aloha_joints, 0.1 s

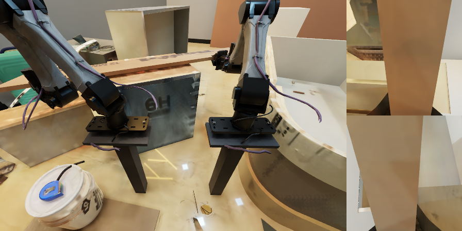R joints -11 138 64 69 -37 87, 557 -209 532, 90 44 -8, -7 -3 -100, 12. L joints 71 127 31 90 49 -85, 247 537 532, 92 37 -8, 7 3 100, 12. Camera -329 4 802, 77 3 -64, 3 -100 -1
[1.245, 2.225, 0.538, 1.572, 0.858, -1.484, 0.13, -0.191, 2.406, 1.109, 1.201, -0.642, 1.518, 0.13]

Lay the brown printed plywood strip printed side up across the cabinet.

[1.239, 2.240, 0.542, 1.571, 0.848, -1.487, 0.00, -0.200, 2.426, 1.124, 1.200, -0.598, 1.522, 0.00]
